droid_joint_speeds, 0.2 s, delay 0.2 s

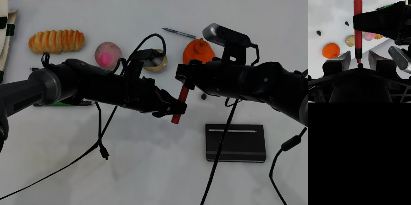R joints 26 101 -57 54 15 -12, 365 -50 209, 49 50 -72, -3 83 56, 39. L joints -26 116 -64 -83 47 73, 315 -24 174, 2 -83 -55, 60 46 -66, 14. Camera -1 6 841, 44 2 -90, 0 -100 -3

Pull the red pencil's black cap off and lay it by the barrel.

[0.00, 0.00, 0.03, 0.20, -0.02, -0.20, 1.00, 0.00, 0.00, 0.00, 0.00, 0.00, 0.00, 1.00]
